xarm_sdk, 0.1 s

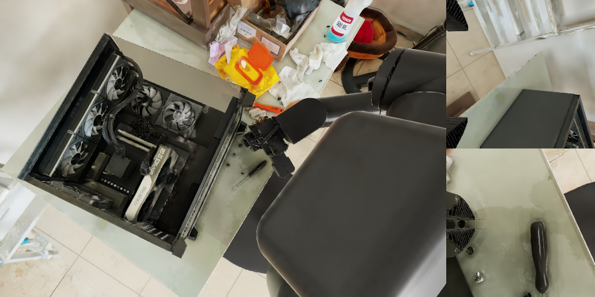R 210 -182 18, 23 -11 -97, 39 92 -1, 11. L 268 546 265, 71 -41 -58, -50 -87 0, 105. Camera 168 48 897, 11 -17 -98, -84 -54 0
right.set_servo_cartesian([210.1, -181.7, 17.9, -179.5, 14.7, 157.2])
right.set_gripper_position(85)
left.set_servo_cartesian([267.9, 545.8, 265.1, 179.8, -54.5, -29.7])
left.set_gripper_position(850)

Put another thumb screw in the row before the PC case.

right.set_servo_cartesian([211.1, -180.5, 16.8, -179.0, 14.8, 157.7])
right.set_gripper_position(180)
